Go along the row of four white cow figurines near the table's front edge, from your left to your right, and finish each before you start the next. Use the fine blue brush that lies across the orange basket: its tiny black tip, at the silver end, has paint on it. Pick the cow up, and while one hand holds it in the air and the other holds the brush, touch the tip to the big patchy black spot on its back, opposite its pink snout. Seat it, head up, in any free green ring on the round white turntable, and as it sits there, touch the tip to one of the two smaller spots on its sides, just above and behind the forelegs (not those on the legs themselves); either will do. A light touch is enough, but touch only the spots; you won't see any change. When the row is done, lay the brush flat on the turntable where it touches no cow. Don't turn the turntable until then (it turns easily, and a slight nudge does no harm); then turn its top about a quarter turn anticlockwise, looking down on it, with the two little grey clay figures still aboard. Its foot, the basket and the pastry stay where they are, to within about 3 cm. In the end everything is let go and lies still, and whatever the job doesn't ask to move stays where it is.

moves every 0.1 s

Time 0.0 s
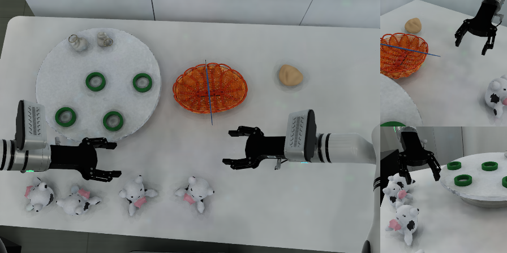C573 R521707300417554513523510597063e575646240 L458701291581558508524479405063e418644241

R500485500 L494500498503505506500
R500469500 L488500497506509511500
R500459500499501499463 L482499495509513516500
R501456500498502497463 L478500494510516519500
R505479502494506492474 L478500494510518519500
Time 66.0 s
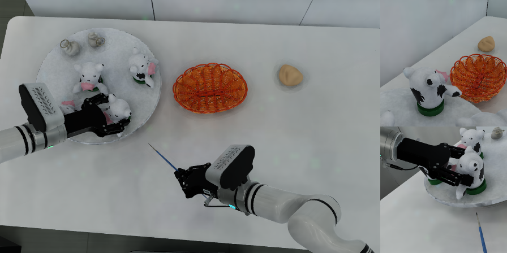C573 R492705285429563533563534570003e583649217 L459701320569555546553503416062e404640231

L503501499
L502501498
L502501499
hold
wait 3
R495500504 L491492494
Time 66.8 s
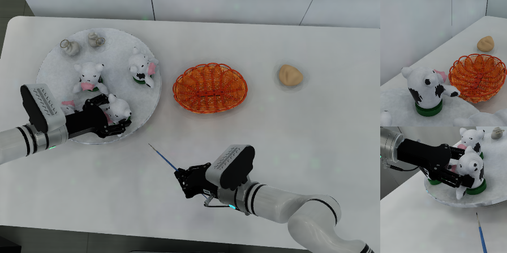C573 R492706285430563533563534570003e583649218 L459700319570555546553503415062e403640230

R489500509 L482485488
R483498512501499501498 L473480476498504503500
R481498513 L472477467497508506500
R481498513e492499522 L483483467496513511500
R481497513e493498523 L495491468495517514500
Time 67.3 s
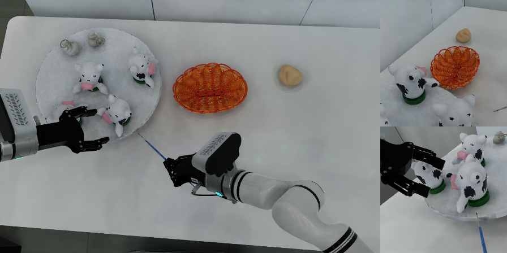C573 R485705291429562533563534570003e579650224 L451691306569564533540503409062e394632227

R486498510 L506495472495520515500
R489499508 L509497477495520515500
R493498504 L511498478495520515500
R496498502e504496510 L511498479496520515500
Re507494510 L508498484497515511500
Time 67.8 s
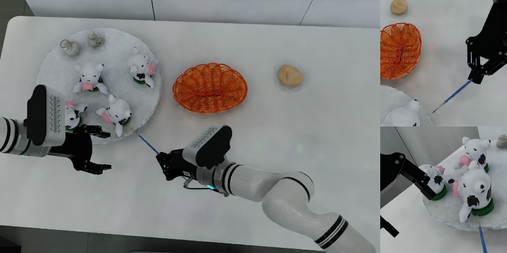C573 R481705294429562533562534570003e578649230 L456691293557582505507501400062e391623238

L506498490498510508500
L501499495499505504500
hold
hold
hold
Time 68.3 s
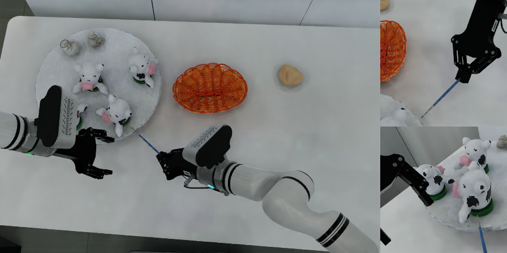C573 R481705294429562533562533571003e578648231 L457691291553585500500500400062e392621242

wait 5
R495500504
R490500509
R488498510
R489497508
R490498507e497495515
